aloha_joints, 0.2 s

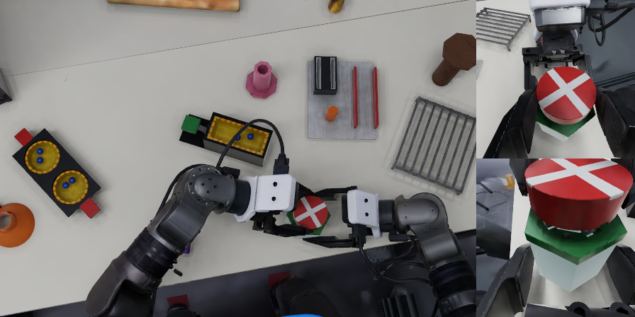R joints -4 -39 8 9 20 -11 72, 215 -107 26, 20 92 -34, 98 -21 0, 56. L joints -48 21 -42 4 -17 25 -64, 217 -96 81, -28 -85 -46, -95 30 2, 50. Camera 77 36 958, 26 -5 -96, -20 -98 0
[-0.844, 0.368, -0.727, 0.069, -0.298, 0.428, -1.112, 0.61, -0.065, -0.677, 0.136, 0.158, 0.353, -0.199, 1.254, 0.68]

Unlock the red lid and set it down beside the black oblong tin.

[-0.856, 0.374, -0.706, 0.033, -0.313, 0.453, -1.112, 0.42, -0.066, -0.677, 0.134, 0.159, 0.353, -0.199, 1.248, 0.49]
